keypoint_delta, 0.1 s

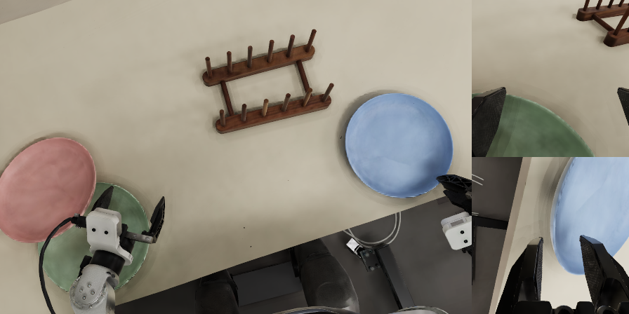R 357 787 117, -38 80 46, -51 -60 61, 29. L -166 780 94, 26 38 89, 97 -15 -22, 84. Camera 836, 0 98 21, 100 0 0

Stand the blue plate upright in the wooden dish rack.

R494519508500499500505505496
